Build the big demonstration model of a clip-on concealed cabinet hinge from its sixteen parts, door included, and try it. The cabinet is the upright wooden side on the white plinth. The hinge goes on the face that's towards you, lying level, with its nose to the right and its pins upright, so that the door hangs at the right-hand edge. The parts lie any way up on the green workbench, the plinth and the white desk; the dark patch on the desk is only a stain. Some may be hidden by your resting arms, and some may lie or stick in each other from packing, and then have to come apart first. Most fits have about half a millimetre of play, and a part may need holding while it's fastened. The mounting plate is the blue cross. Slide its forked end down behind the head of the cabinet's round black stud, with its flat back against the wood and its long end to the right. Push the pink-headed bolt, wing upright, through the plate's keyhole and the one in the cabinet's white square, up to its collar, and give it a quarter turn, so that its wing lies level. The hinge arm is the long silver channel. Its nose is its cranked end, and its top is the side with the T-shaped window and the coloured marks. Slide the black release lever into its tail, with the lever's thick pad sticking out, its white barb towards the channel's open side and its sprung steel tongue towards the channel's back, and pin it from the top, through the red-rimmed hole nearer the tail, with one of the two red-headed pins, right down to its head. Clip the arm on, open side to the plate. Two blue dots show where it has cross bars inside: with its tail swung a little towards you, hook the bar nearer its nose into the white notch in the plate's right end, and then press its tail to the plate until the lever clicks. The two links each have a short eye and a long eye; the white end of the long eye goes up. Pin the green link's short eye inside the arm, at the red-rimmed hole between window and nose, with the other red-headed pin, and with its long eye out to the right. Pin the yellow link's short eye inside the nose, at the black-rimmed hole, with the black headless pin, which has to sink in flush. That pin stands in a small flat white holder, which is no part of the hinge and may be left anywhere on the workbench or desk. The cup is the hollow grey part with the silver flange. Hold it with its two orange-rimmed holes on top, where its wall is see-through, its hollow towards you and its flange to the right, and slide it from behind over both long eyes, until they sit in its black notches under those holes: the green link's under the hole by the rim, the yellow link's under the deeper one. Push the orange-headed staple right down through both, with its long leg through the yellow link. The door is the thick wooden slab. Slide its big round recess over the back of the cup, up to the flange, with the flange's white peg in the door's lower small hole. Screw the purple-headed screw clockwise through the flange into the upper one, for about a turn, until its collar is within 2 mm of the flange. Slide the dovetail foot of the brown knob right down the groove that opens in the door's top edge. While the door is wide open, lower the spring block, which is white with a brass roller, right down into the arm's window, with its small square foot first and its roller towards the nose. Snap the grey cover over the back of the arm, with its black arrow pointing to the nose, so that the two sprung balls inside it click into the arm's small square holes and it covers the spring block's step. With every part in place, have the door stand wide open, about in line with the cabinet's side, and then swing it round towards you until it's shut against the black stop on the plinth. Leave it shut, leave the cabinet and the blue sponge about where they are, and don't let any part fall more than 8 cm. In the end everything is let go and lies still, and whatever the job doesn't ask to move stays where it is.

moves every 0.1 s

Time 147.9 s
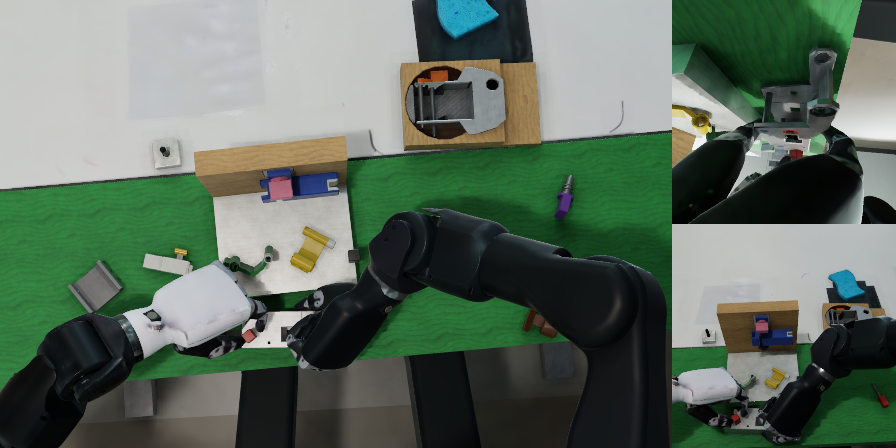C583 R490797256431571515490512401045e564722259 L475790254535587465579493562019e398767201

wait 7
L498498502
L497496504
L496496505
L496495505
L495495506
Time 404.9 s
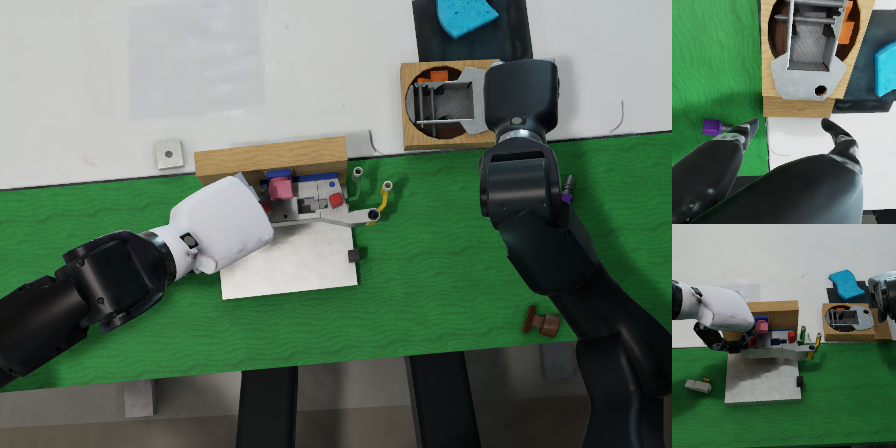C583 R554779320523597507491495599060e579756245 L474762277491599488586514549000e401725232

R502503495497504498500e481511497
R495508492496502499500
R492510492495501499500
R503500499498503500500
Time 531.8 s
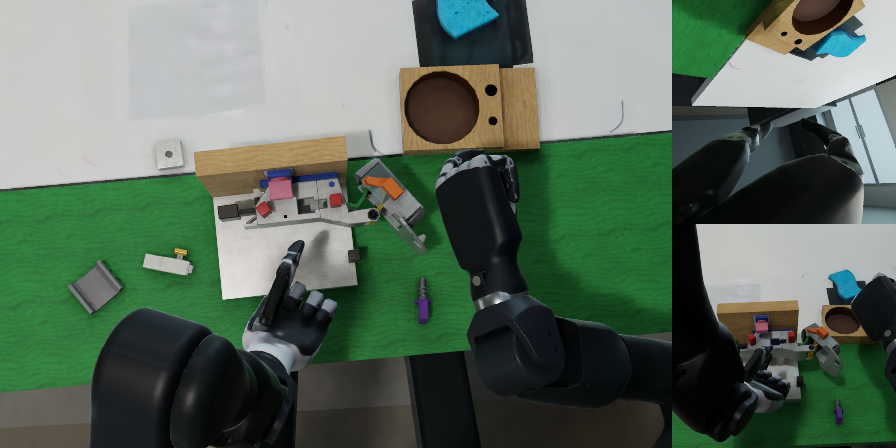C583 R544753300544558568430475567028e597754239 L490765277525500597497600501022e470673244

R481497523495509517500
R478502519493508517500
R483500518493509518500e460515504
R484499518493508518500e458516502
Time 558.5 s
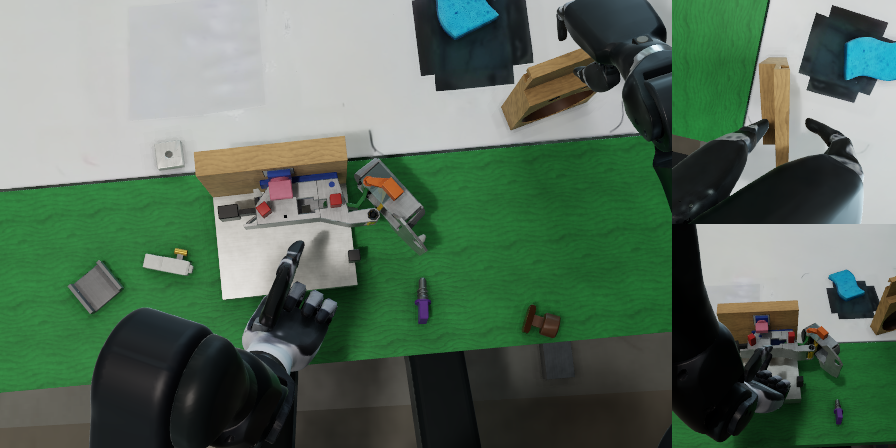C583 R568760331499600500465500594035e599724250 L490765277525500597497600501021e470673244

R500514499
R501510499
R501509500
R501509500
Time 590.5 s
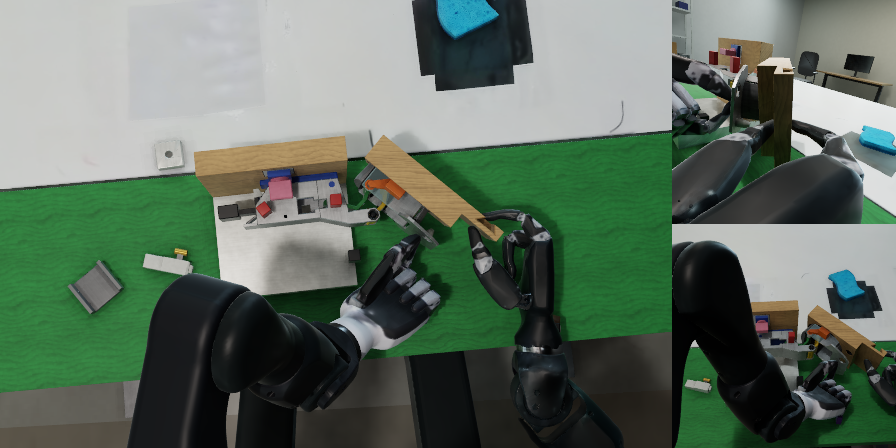C583 R544780286422493562562485577014e600785191 L525780282546481587530595505000e475701253

R498506496491498505491
R498506496491498505491
R498506497492498504491
R499505497495499502491
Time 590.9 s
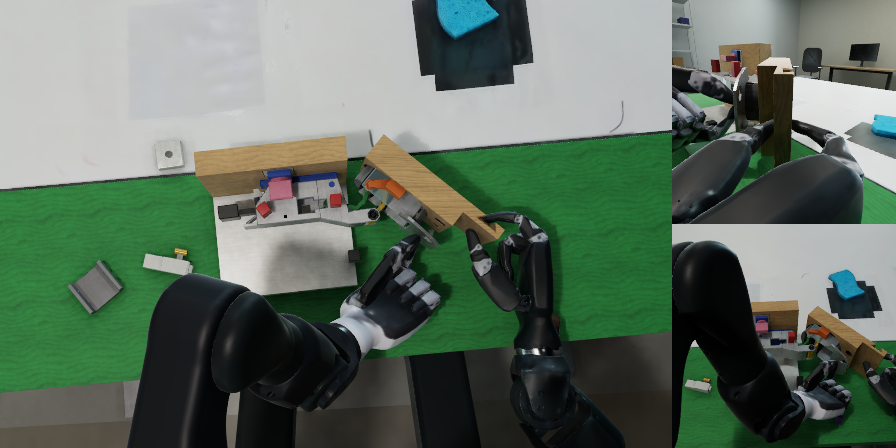C583 R543780286421493561561497579014e600785190 L525780282546481587530595505000e475701253

R499504498
R499504499
R500504499
R500504499
R500504499
R500504499
R500504499
R500504499
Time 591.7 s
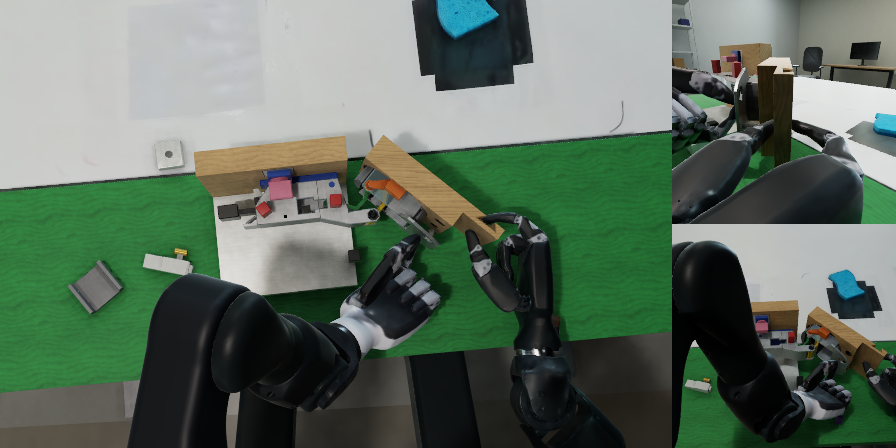C583 R543780285421494561561498579014e600785190 L525780282546481587530595505000e475701253

R500504499
R500503499
R500503499
R500503499
R500504499
R500504499
R500503500
R500503500
R500503499
R500503499
R500503500
R500503500
R500503500
R500503500
R500503500
R500503500
R500500500
R499498499
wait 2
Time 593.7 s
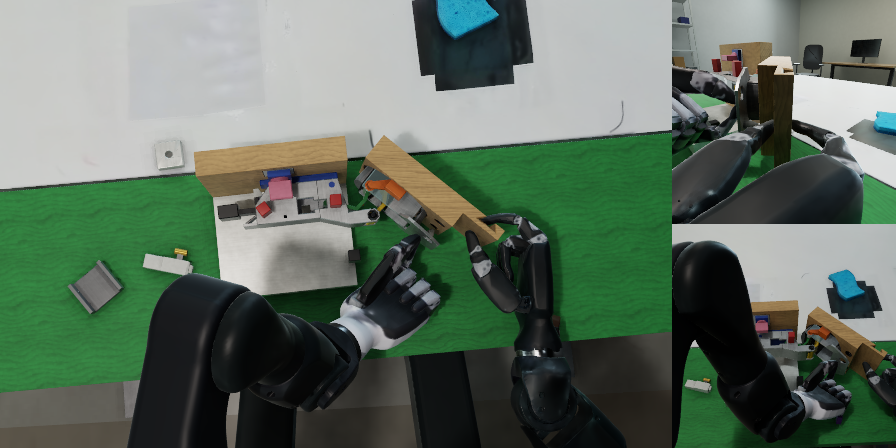C583 R543781285421495561561499579014e601785190 L525780282546481587530595505000e475701253

hold
hold
R500497500
R500495500
R500496500
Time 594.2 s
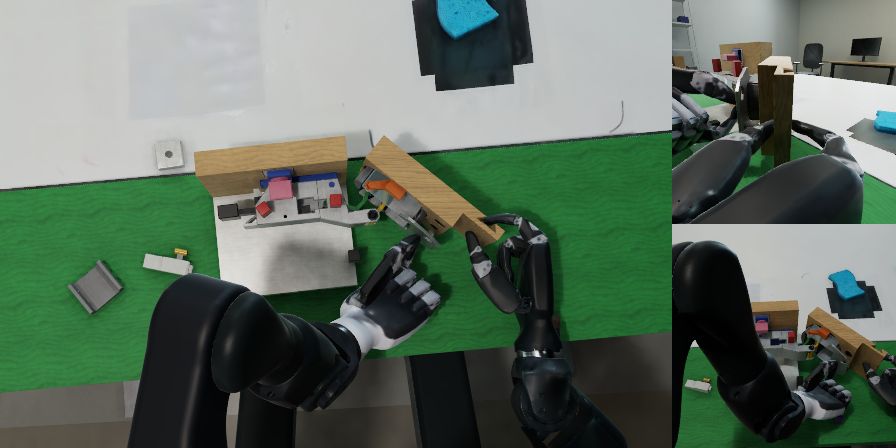C583 R543780285421495561561499579014e601785190 L525780282546481587530595505000e475701253

R500496501
R500497501
R500497501
R500497501
R500496501
R500496501
R500497501
R500497501
R500497501
R500497501
R500497501
R500497500
R500498500
R500498500
R500498500
R500498500
R500498500
R500498500
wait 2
R499499498
R497499496
R496499495
R495499494
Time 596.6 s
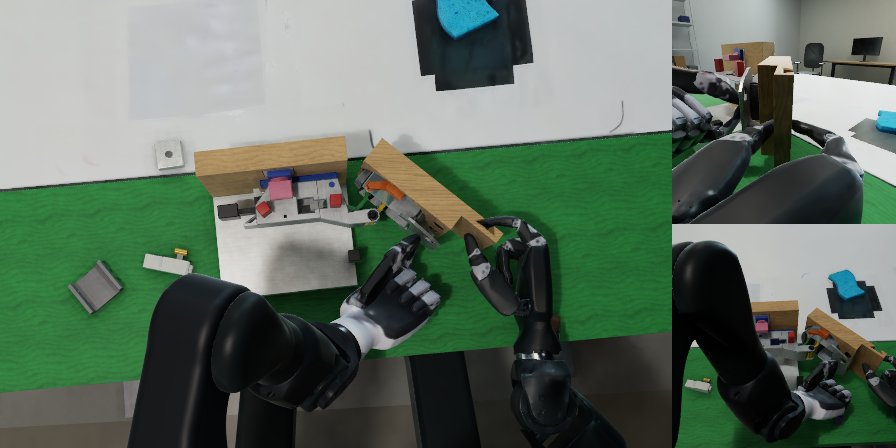C583 R543780284421496561561499579014e601785190 L525780282546481587530595505000e475701253

R495499494
R495499494
R494499493
R494499493
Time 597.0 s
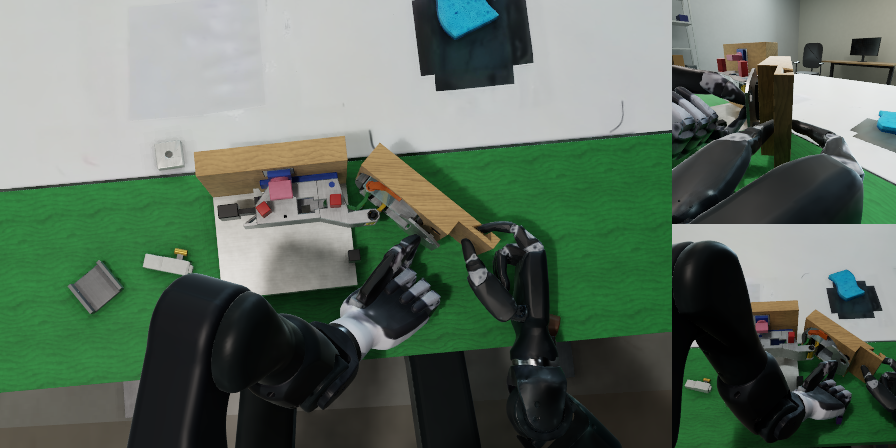C583 R542780282421496561561498579014e600786188 L525780282546481587530595505000e475701253

R493499493
R493500493
R495500495
R496500497
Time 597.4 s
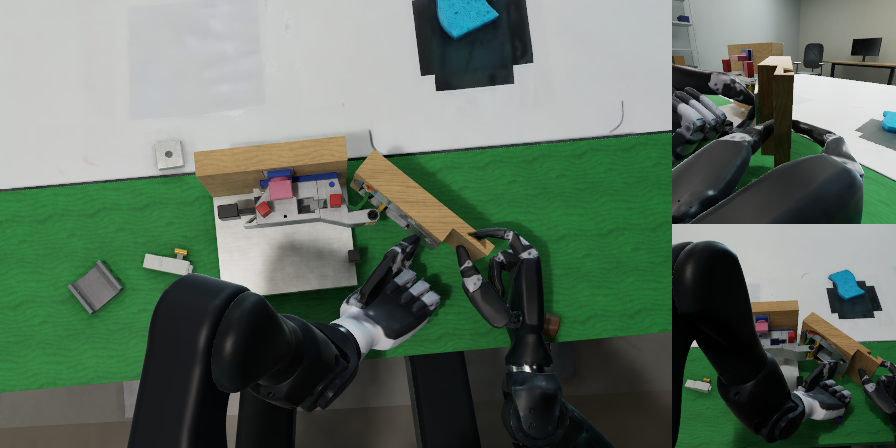C583 R540780281421495561561499579014e600786187 L525780282546481587530595505000e475701253

R497500498
R498500498
R498500498
R498500498
R498500498
R498500498
R498500499
R498500499
R498500499
R498500499
R498499499
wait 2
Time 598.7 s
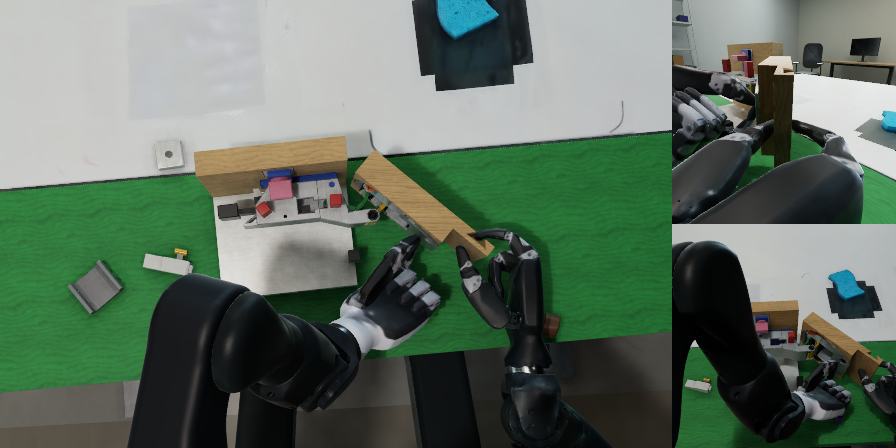C583 R540780281421496561562499579014e599786187 L525780282546481587530595505000e475701253

hold
hold
hold
R500500500
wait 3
L494501490
L488502481
L487503473494499497538
L489505469488497494538
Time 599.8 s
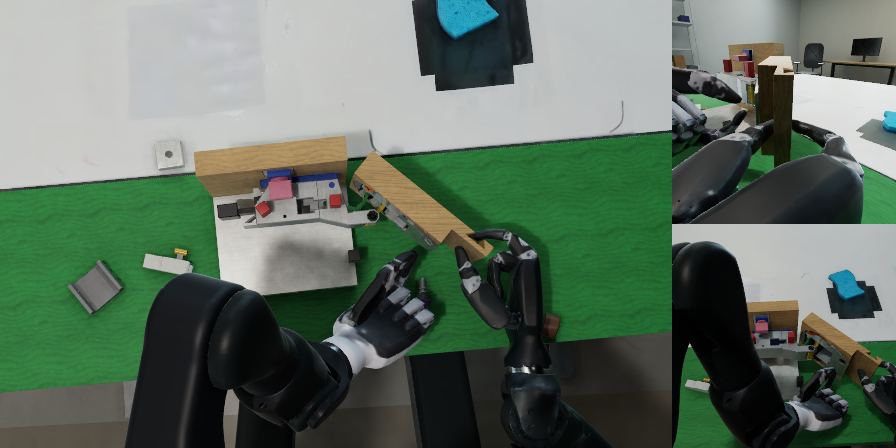C583 R540780280421496561561499579014e599786187 L522780275545482588533594502019e474701253

L492502470485495491524
L497500469484495489506
L500499471484495488500
L501499472484495487500
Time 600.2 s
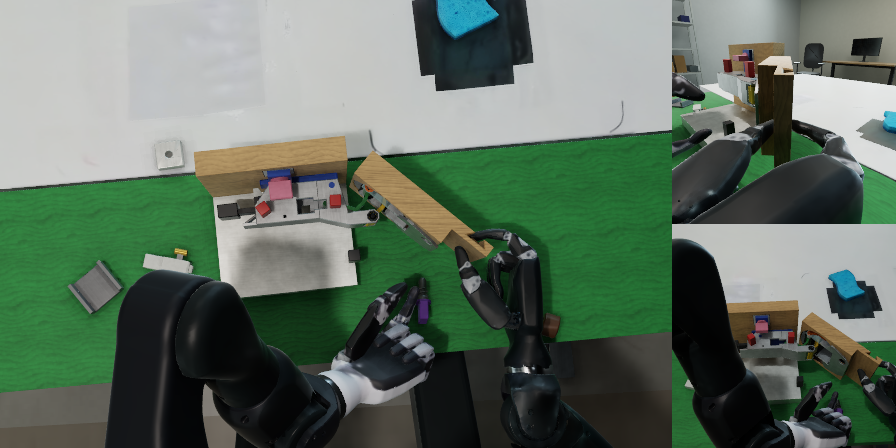C583 R540780280421496561561499579014e599786187 L522779265538494592547588487031e468703254

L502498474484495487500
L502498475484495487500
L503498477485495487500
L503499479485495487500
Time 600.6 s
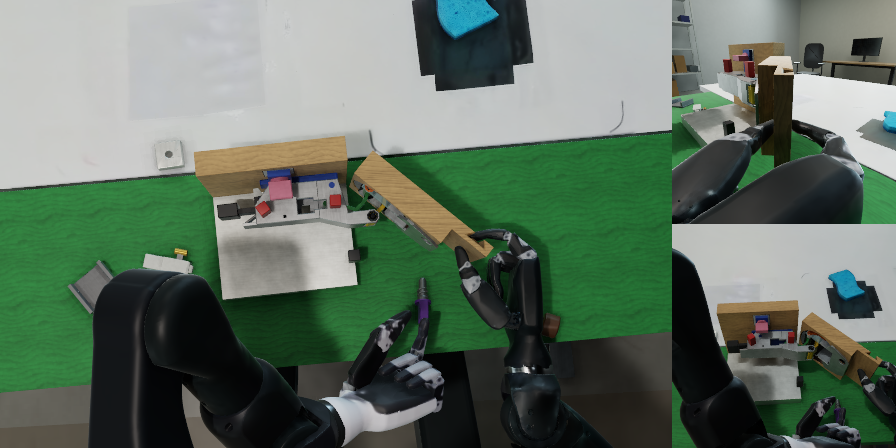C583 R540780280421496561561499579014e599786187 L524778256532506595562574474031e462707255

L504499481485494486500
L504499484485494486500e478523501
L504501486485494486500e477526500
L504502488485494486500
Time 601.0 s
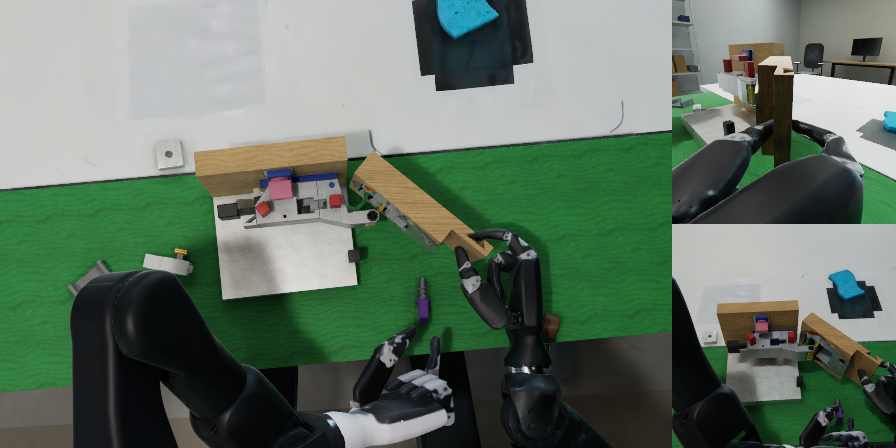C583 R540780280421496561561499579014e599786187 L526777252526518595577556468031e455715256

L505504490485494486500
L505505492486494485500
L505508496486493485500e472543493
L504511499486492486500e470549489
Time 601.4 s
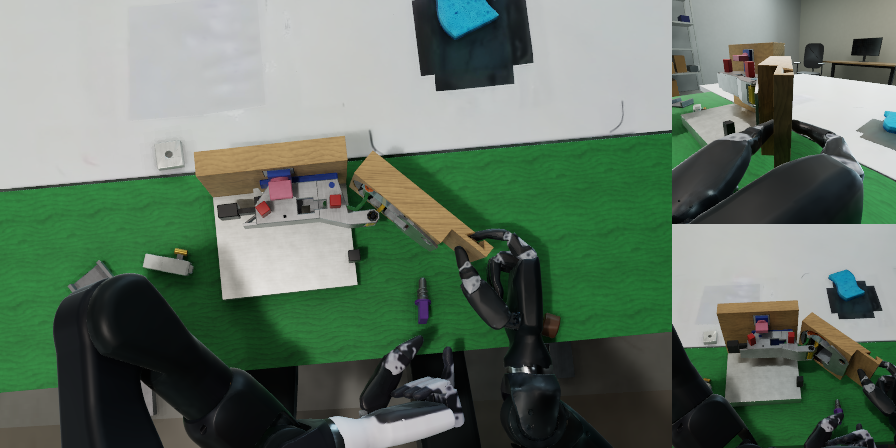C583 R540780280421496561561499579014e599786187 L529778249524530592588533466031e448726254

L502515503487490486500
L501517504487490486500
L500523505487490487500e476555477
L499524505489490488500e475558472
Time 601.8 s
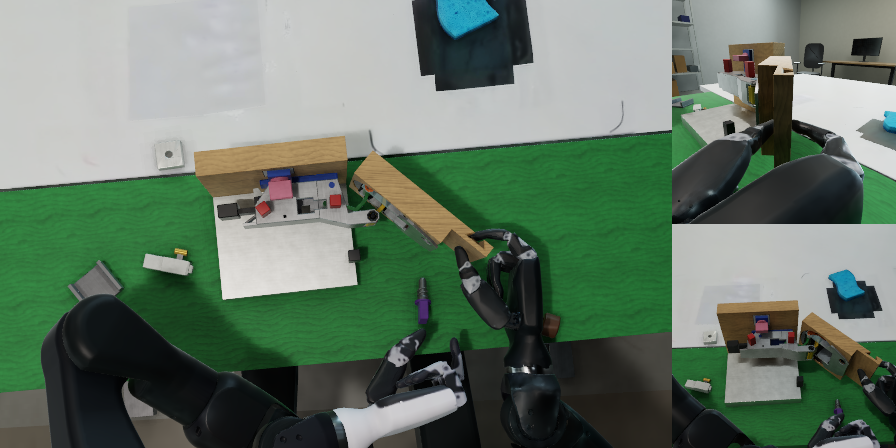C583 R540780280421496561561499579014e599786187 L530783252520539590596512474031e440743249

L496521503491491492500
L496519500493494495500
L498513500495496495500e488530480
L498512502496496496500e487532477
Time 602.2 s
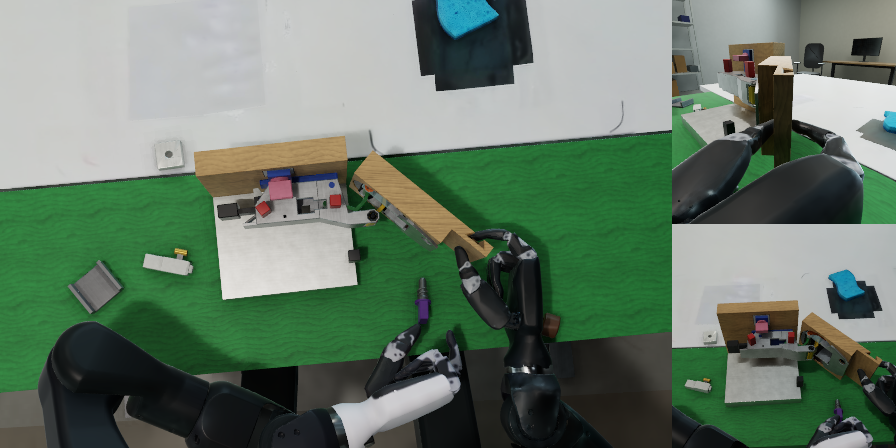C583 R540780280421496561561499579014e599786187 L529788254516545588598503481031e435755242

L496513501496496497500
L497512500496496497500
L499510500497497497500e494521483
L500508500498497497500e494522481
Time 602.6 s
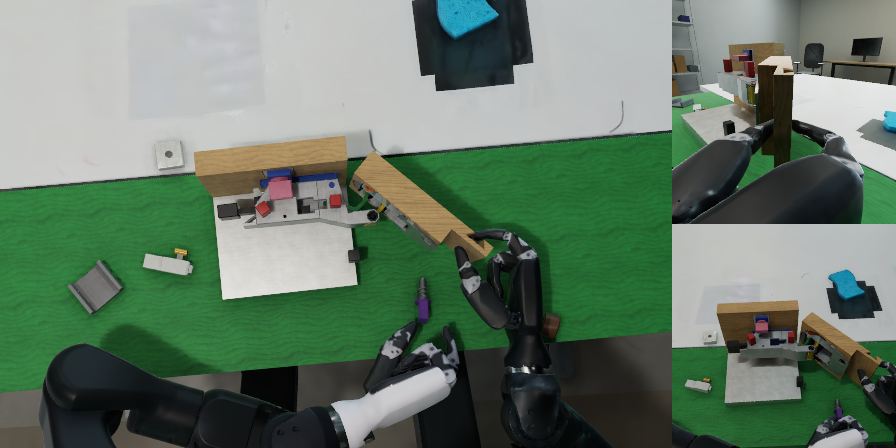C583 R540780280421496561561499579014e599786187 L529792255514547587599499485031e433763236

L498510500497497497500
L498508498497498498500
L499503499
Le498506494
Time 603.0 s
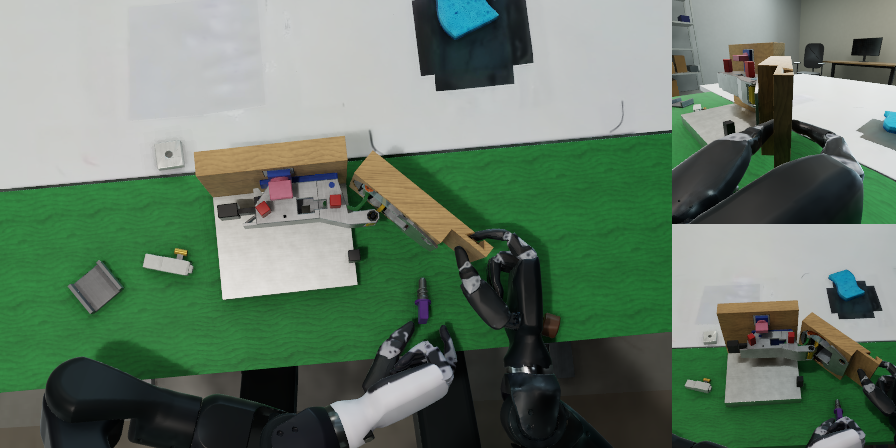C583 R540780280421496561561499579014e599786187 L528794255512549586599497487031e432767233

Le498505494
L500501498
L500501498
hold
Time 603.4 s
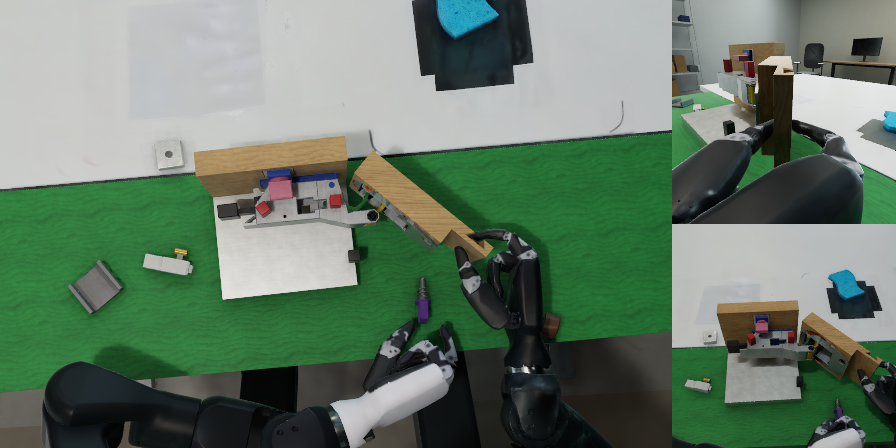C583 R540780280421496561561499579014e599786187 L528794255512549586599496488032e431768232

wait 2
L500503503
L500507508
L499506507
L499506507e498509491
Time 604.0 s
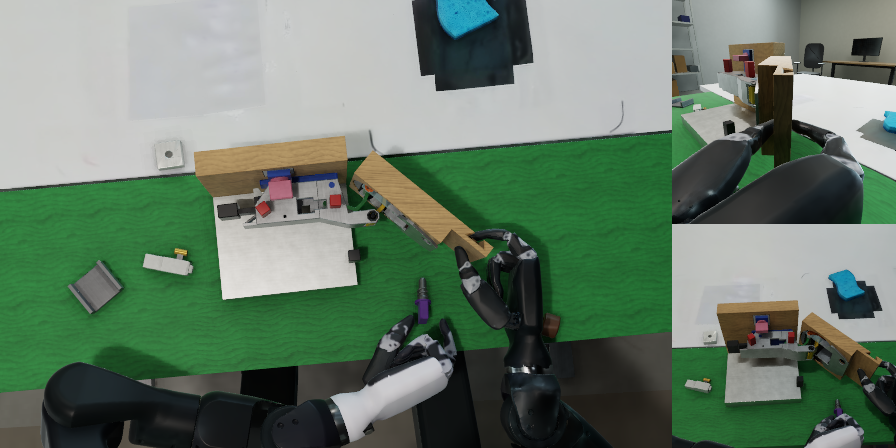C583 R540780280421496561561499579014e599786187 L529796257513549586599497487032e431768231

L500506505e498511489
L499509506
L499506503
L500504503
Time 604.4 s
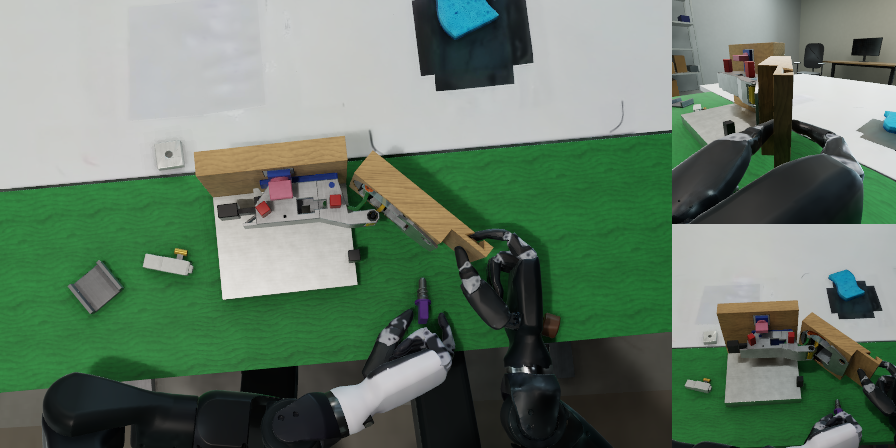C583 R540780280421496561561499579014e599786187 L528798259512549586599497487032e431771228

L501504504
L501505505e501507493
L501505505e501508492
L500504502
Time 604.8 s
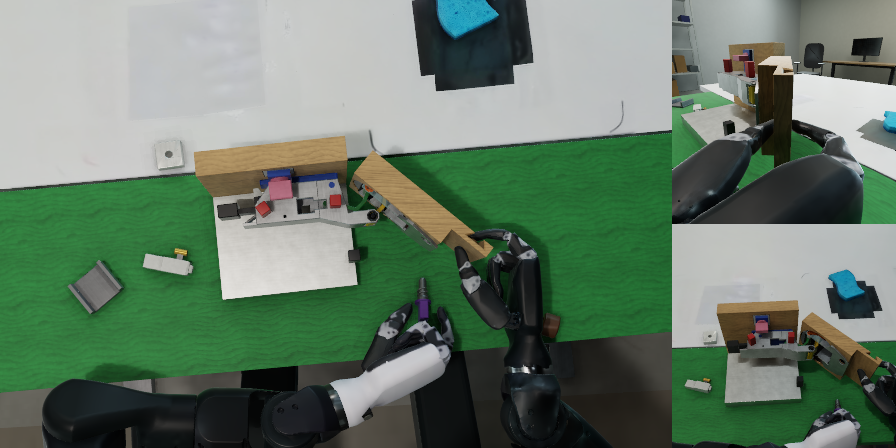C583 R540780280421496561561499579014e599786187 L528800261512549586599497488032e431772227

L500502500
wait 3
L502499500
L502498500
L501498500
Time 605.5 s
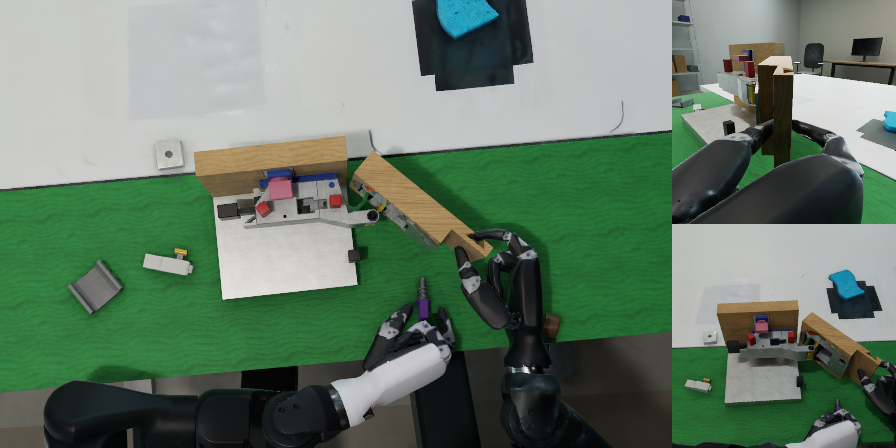C583 R540780280421496561561499579014e599786187 L528800261512549586599497488032e431773227

hold
hold
hold
L500500500500499500465
L500500500500500500465
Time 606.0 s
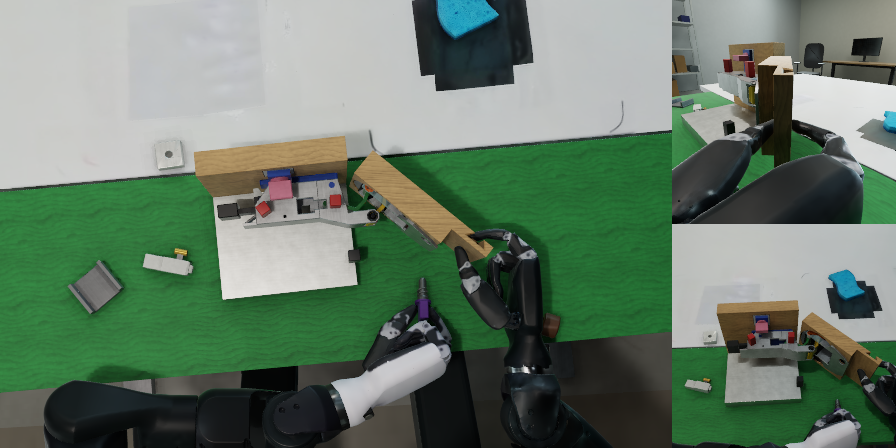C583 R540780280421496561561499579014e599786187 L529800261512549586599497488012e431773227

L501499500500500500489
L500499500500500500495
L500500500500500500495
L500500500500500500495
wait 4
L500491500
L500482500
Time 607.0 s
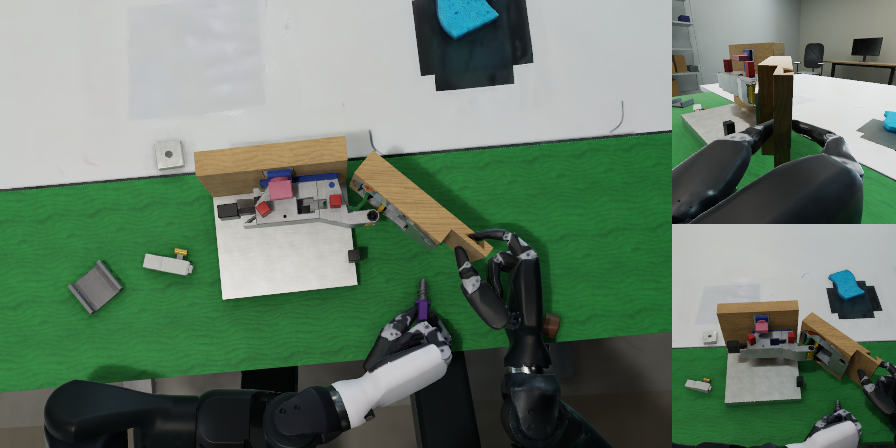C583 R540780280421496561561499579014e599786187 L529799260512550586599497488010e431772227

L501475501
L501473502
L500483502
L500491502
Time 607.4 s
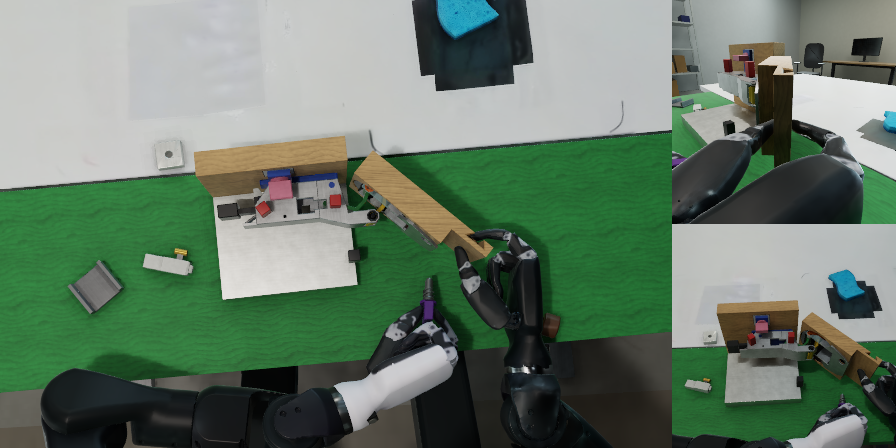C583 R540780280421496561561499579014e599786187 L530791260513549586599496487010e431769230

L498499501
L498500501
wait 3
L496490501501506495495
L492482500502512490495
L485478505503513489495
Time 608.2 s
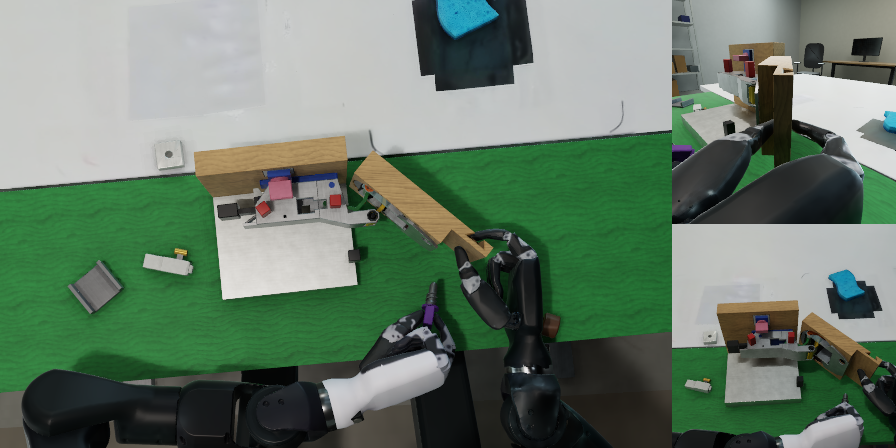C583 R540780280421496561561499579014e599786187 L529786258528546584596487475010e425767229

L480479509503512490495
L478481512504512490495e471493487
L477483513504511489495e476500483
L477489514502510489495
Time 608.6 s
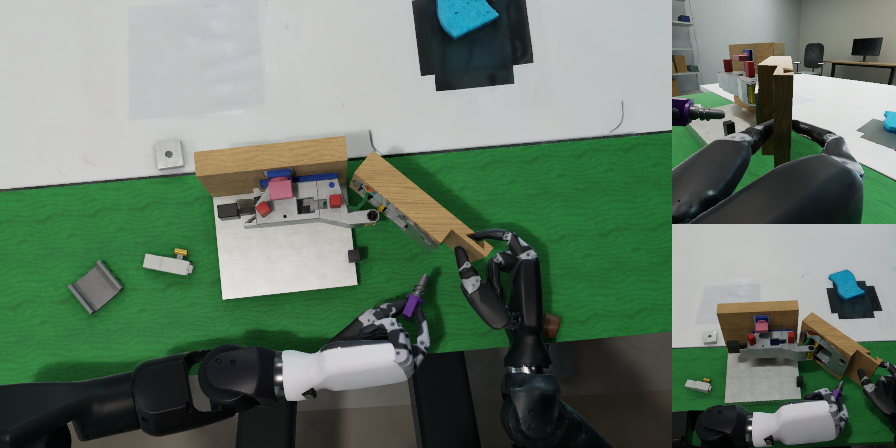C583 R540780280421496561561499579014e599786187 L522778261551536578586474456010e416763226

L478493512502511490495
L482494513503512490495e497508490
L485496514503511490495e505515491
L490500512500505493495
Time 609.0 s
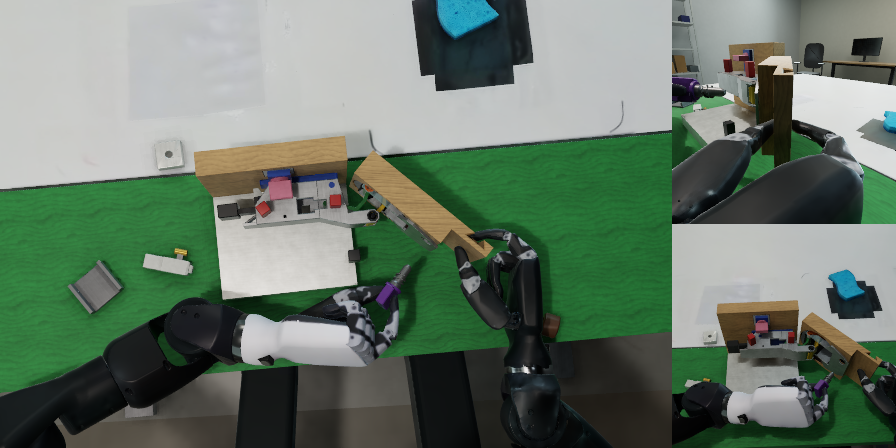C583 R540780280421496561561499579014e599786187 L516775265567526569573465442010e415765224

L498502509500506493495
L501499507501509491495
L501500508501506494495e518515499
L503500509e514514496
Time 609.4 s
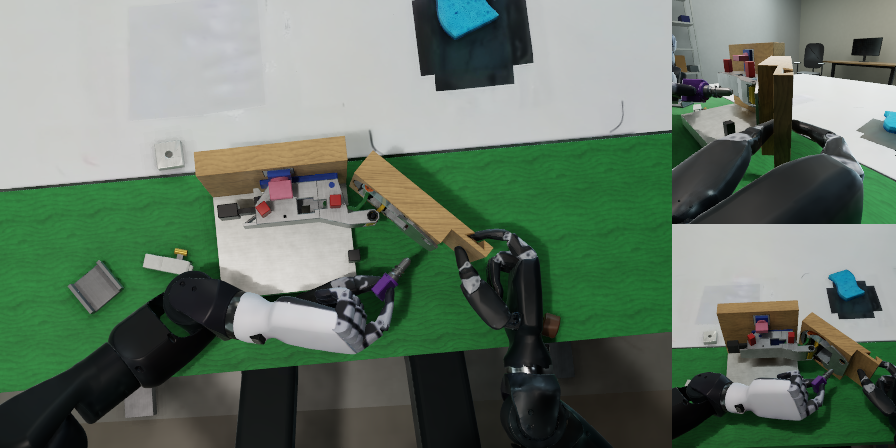C583 R540780280421496561561499579014e599786187 L515775267575520563565460435010e419768224

L505499507
L506502506
L506502505
L504501504
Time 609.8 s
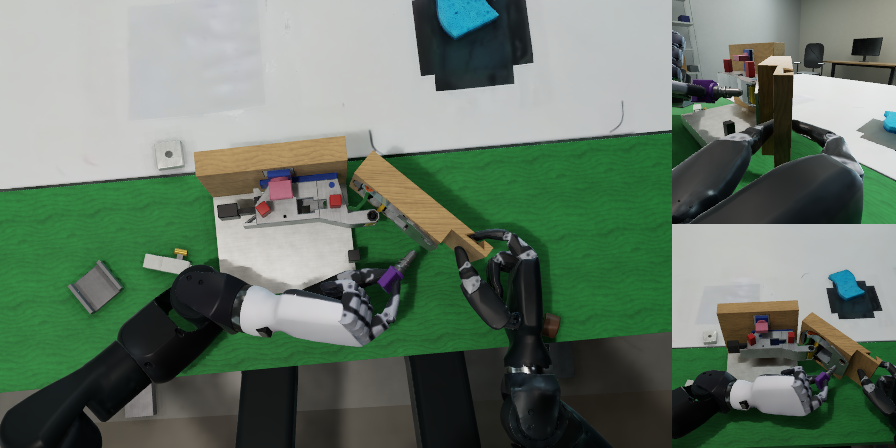C583 R540780280421496561561499579014e599786187 L517776269575520563565459436010e422770224

L502500502
Le502504497
Le502504497
hold
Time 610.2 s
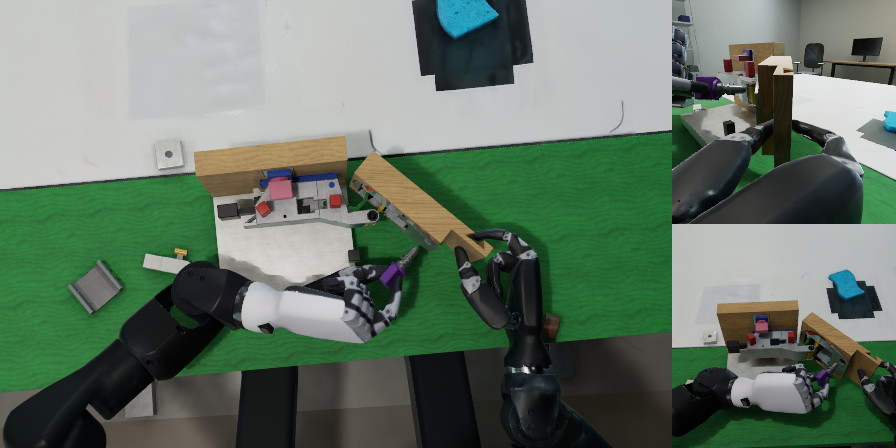C583 R540780280421496561561499579014e599786187 L518775270575519563564460435010e423771224

L501501498
L500501499
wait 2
L503501501
L505501501501499500495
L507501502
L507500503
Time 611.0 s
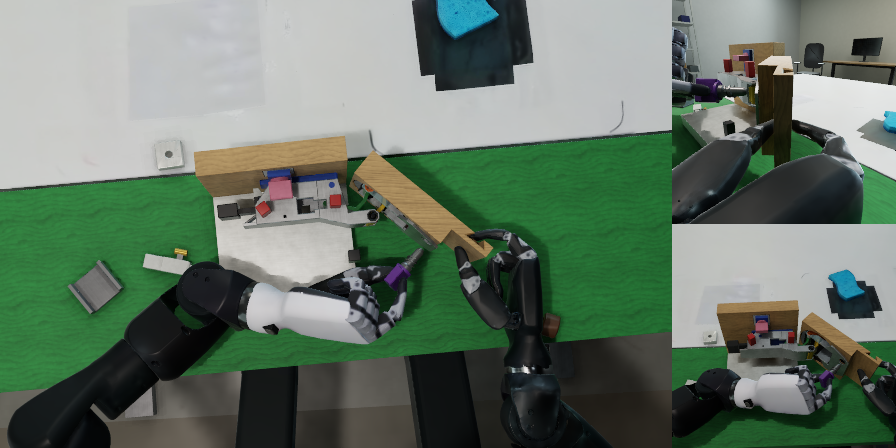C583 R540780280421496561561499579014e599786187 L519775269575519563564460435010e424771225

L505500503
L502500502e504504498
Le503504498
hold
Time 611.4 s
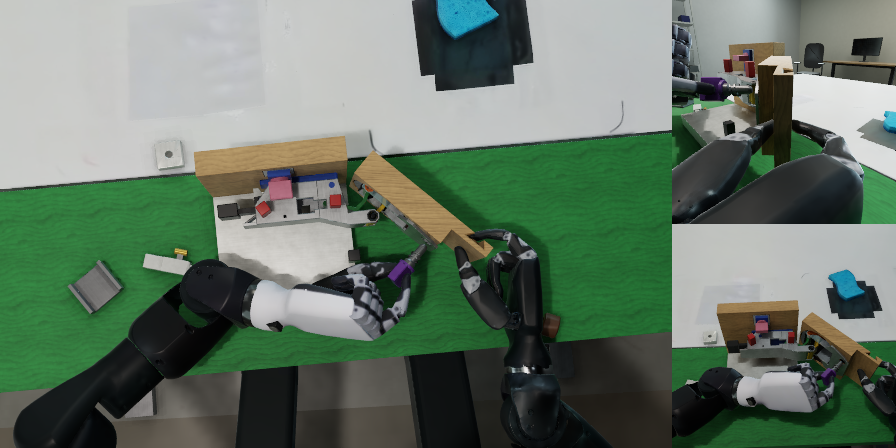C583 R540780280421496561561499579014e599786187 L520775270575518564565460435010e426772225

hold
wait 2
L502501502
L503500504
L504500505
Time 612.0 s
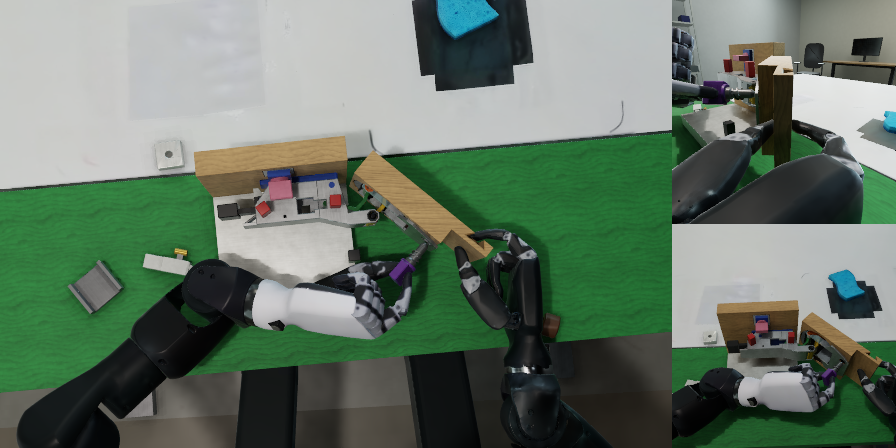C583 R540780280421496561561499579014e599786187 L521776271575519564565460436010e427773225

L504499505
L505498506
L505497505
L505497505
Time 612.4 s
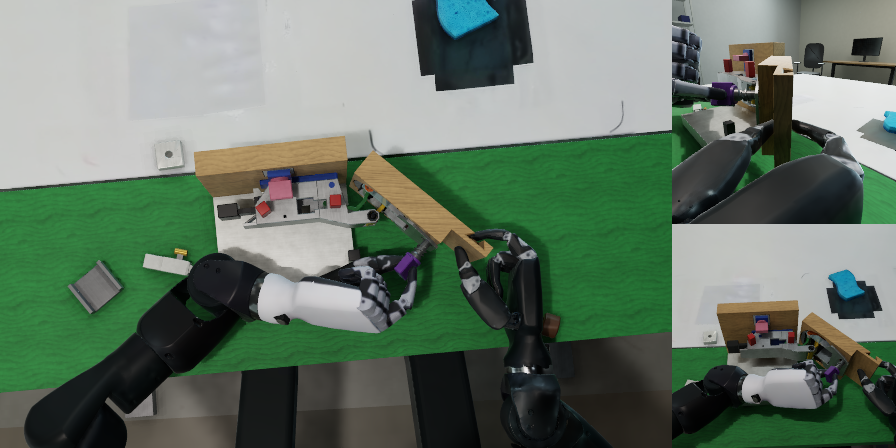C583 R540780280421496561561499579014e599786187 L522776273575519564565460436010e429772226

L504497505
L505498506
L505498506
L505497506
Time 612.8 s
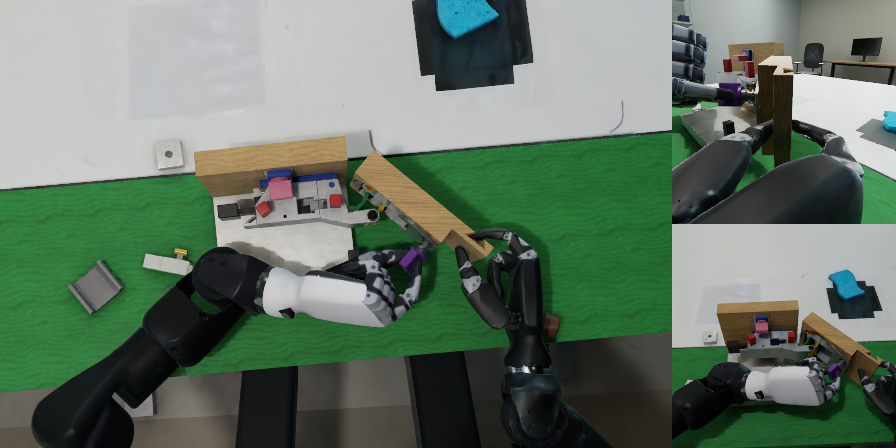C583 R540780280421496561561499579014e599786187 L523776274575519563565460435010e431772227

L505497506
L500500500
R498500499 L500500500
R498500499
hold
L500498500
L500497500
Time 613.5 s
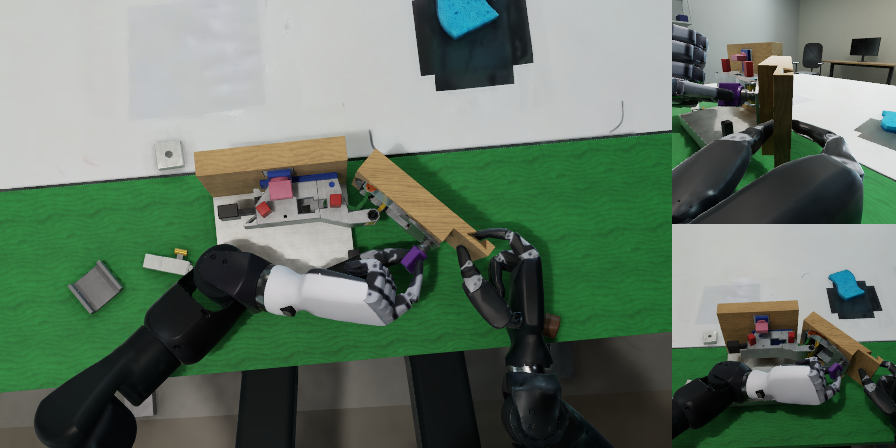C583 R540780281421496561562498579014e599786187 L524776275575519563565460435010e431772228

L500497501
L500496501
L501496501
L501496502
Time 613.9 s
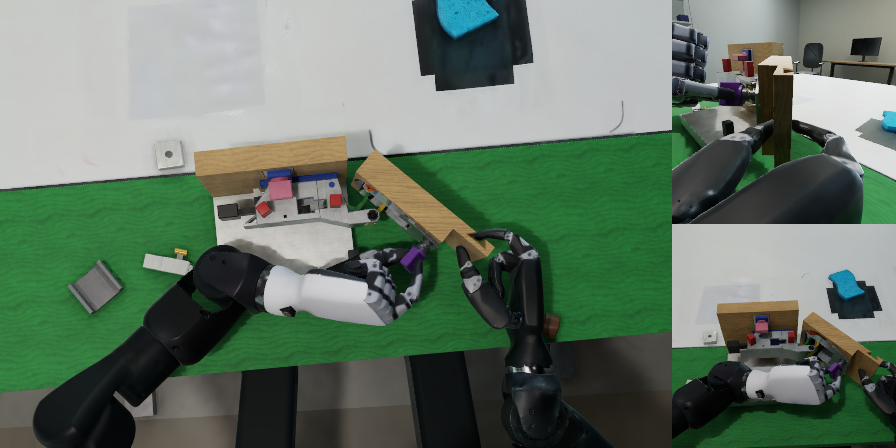C583 R540780280421496561561498579014e600786187 L524776275575519563565460435010e431771228

L501496502
L502496502
L502496502
L501496502
L502496502
L501496502
L502496501
L502496501
L501496502
L501496502
L502495501
L502496501
L501496502
L501496502
L502496501
L502496502
L501496502
L501496501
L502496501505500506495
L501497502510500511495
L500496502513500514495
L500496500513501514495
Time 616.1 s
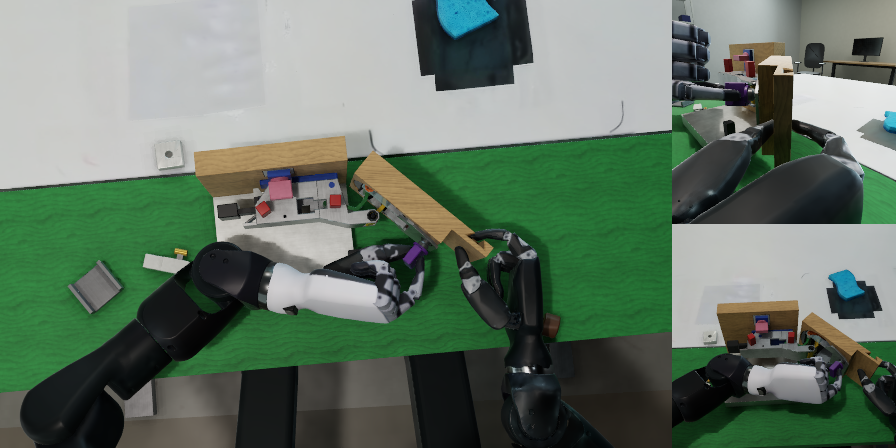C583 R540780280421496561561498579014e600786187 L524776276571522567570478432010e428767230

L500496498513502515495
L501496498513502515495
L501496498513501515495
L501496498513501514495
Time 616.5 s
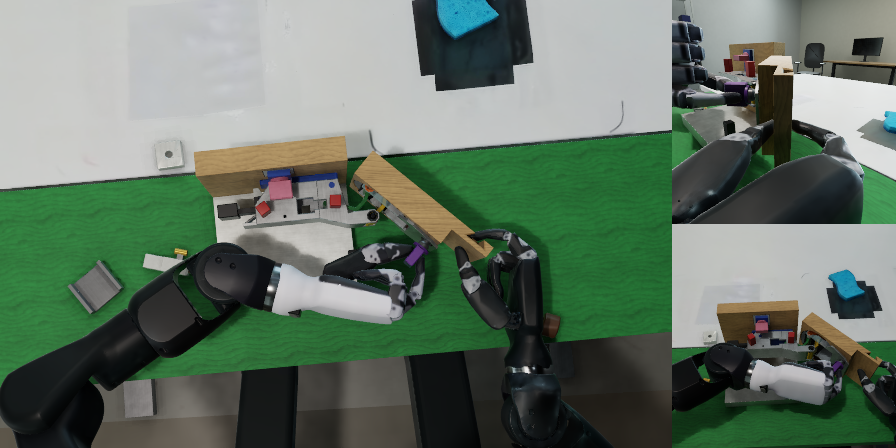C583 R540780280421496561561498579014e600786187 L524776276566525571572505431010e424760235

L501497498513502514495
L501497498512502515495
L501497498512501515495
L501497498513501515495
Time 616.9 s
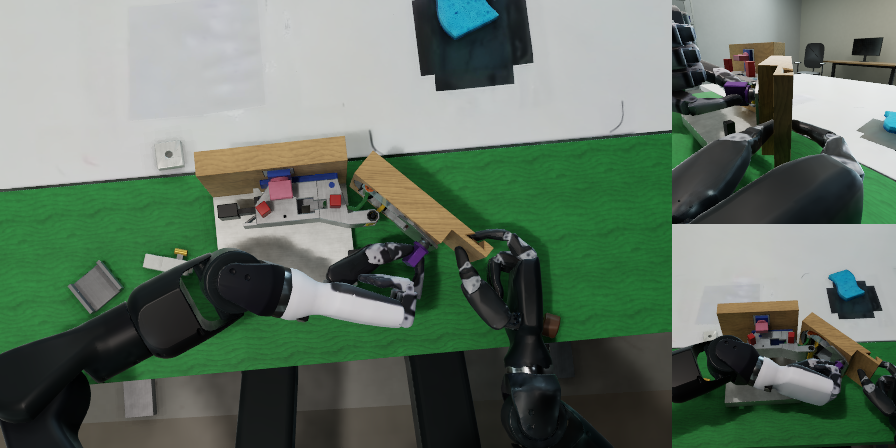C583 R540780280421496561561498579014e600786187 L524776276561526575569530434010e423752239

L501498497513501515495
L501498497513502515495e502465517
L501498497513502515495e504460518
L501498497513502516495
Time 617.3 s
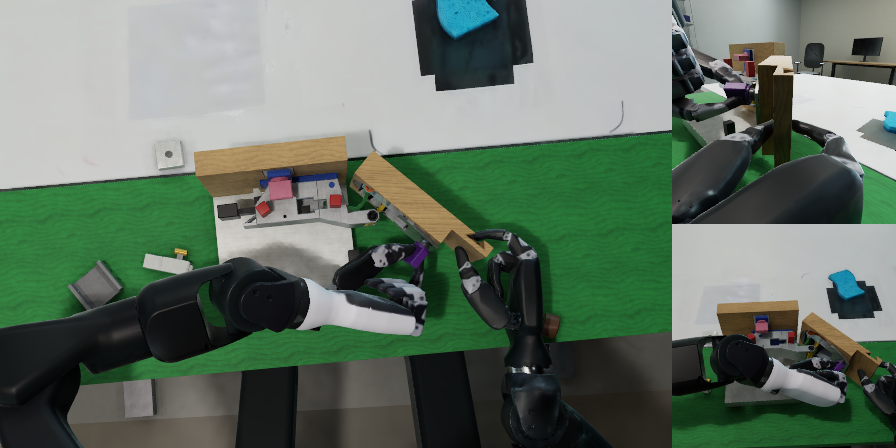C583 R540780280421496561561498579014e600786187 L524776276556524579560554441010e424741244

L501499497513502516495
L501499497513502515495e514463516
L502499497512502515495e517459516
L501499498512502516495
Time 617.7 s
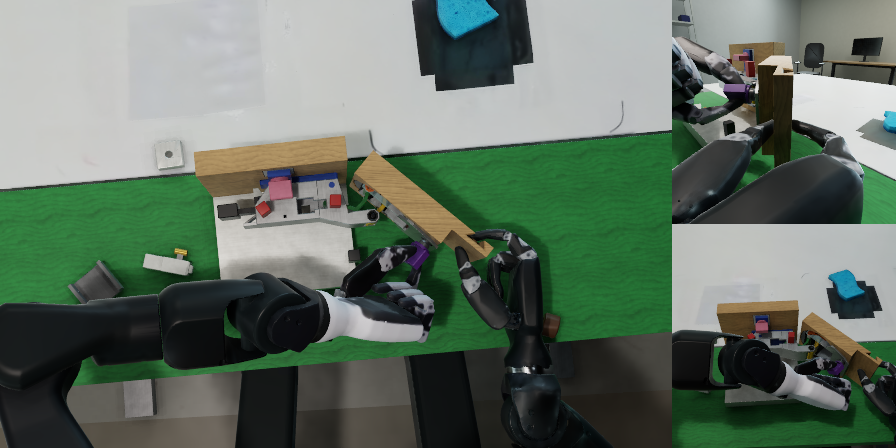C583 R540780280421496561561498579014e600786187 L524776276551521583548573452010e430727249

L502499497512502516495
L501500497513502517495e542434514
L501500498514503518495e550433510
L501500498514503518495
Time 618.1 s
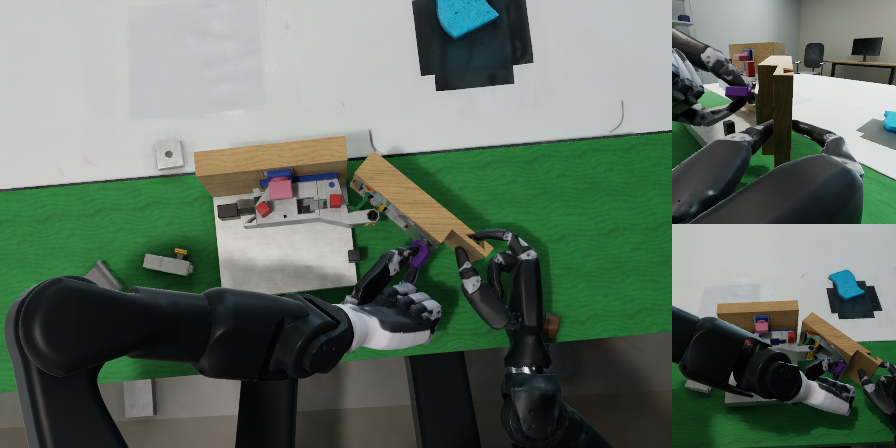C583 R540780280421496561561498579014e600786187 L524776277547517587532588466010e444707254

L501499497513503517495
L501500496513503517495e562454494
L501500497513503517495e566458489
L501500497513503518495
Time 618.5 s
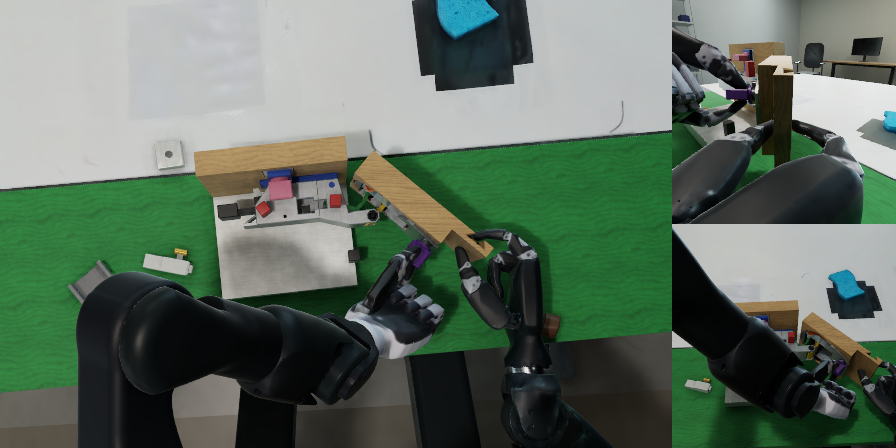C583 R540780280421496561561498579014e600786187 L524776277544511589513597482010e465692252

L501500496513503518495
L502501496512502517495e566479477
L501501496512502517495
L501501497512502517495
